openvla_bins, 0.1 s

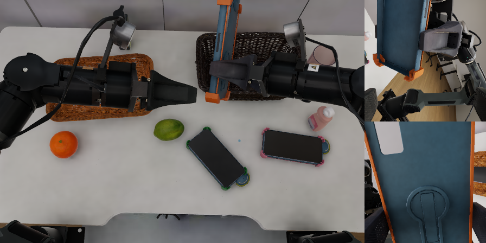R 74 -88 572, -91 -19 38, 39 -6 92, 81. L -3 -42 524, 97 7 21, 21 6 -98, 99. Camera 907, 1 -35 -94

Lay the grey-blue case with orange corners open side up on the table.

125 133 123 125 123 128 102 126 126 125 124 131 123 254
